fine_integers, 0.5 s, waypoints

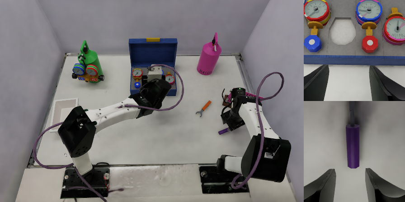R 212 -362 76, 12 -30 -95, -93 -37 0, 34. L 376 0 191, 94 1 -35, 1 -100 0, 45. Camera -173 20 939, 52 -1 -85, -2 -100 0
21224,-36233,7571,24266,-16430,4056,3356,37571,-8,19106,-25747,-40,-17888,4487

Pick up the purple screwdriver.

21035,-36433,7462,24148,-16385,4148,3398,37590,-319,18995,-25847,21,-17918,4374
